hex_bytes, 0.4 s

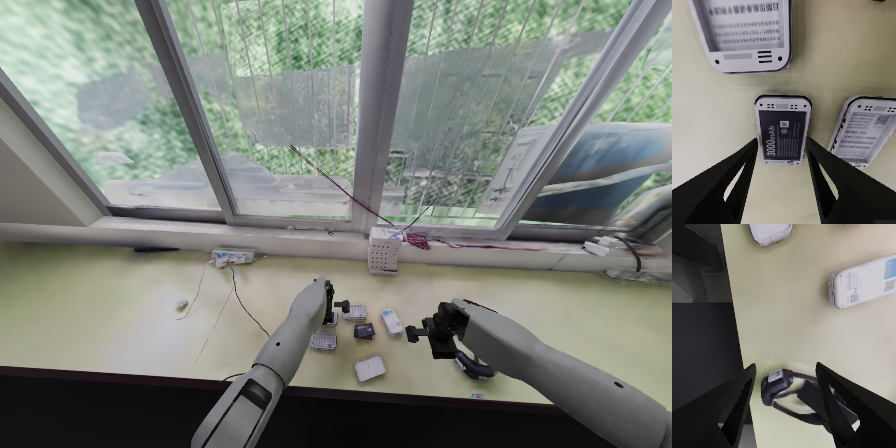R 321 775 292, 0 100 0, 0 0 100, 71. L -53 879 447, 0 100 2, -4 2 -100, 58. Base. Camera 905, 0 64 77, 100 0 0

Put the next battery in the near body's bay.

8008008008008008003378A68526B77CB81F81258F800800800
